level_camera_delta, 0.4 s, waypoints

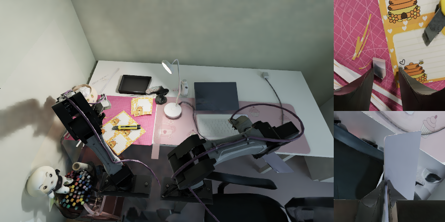R 368 692 276, 21 88 42, 79 -41 46, 4. L -351 835 477, 43 86 27, 56 -2 -83, 35. Camera 856, 1 83 56, 100 -1 0

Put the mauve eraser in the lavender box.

R500500500500500500496 L496502507501499500501
